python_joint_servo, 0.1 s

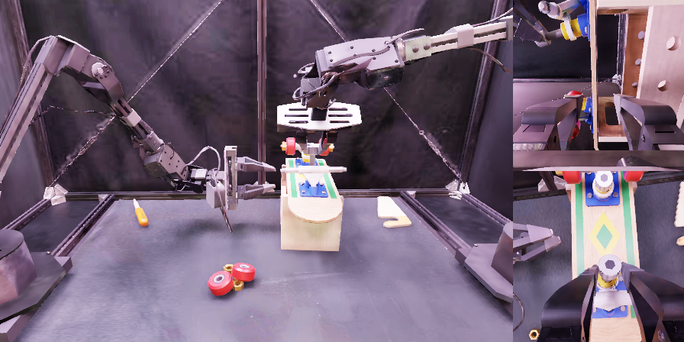R joints -7 7 6 -42 79 96, 193 -100 219, 65 -7 -76, -10 -100 1, 21. L joints 45 34 22 -122 70 -120, 264 -19 127, -9 -100 -1, 1 1 -100, 35. Camera -467 43 409, 94 -4 -34, -4 -100 0
right.servo_j([-0.116, 0.115, 0.100, -0.725, 1.381, 1.681])
right.gripper.move(0.021)
left.servo_j([0.793, 0.589, 0.381, -2.130, 1.218, -2.093])
left.gripper.move(0.035)

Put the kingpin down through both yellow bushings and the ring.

right.servo_j([-0.117, 0.115, 0.100, -0.724, 1.380, 1.682])
right.gripper.move(0.000)
left.gripper.move(0.034)
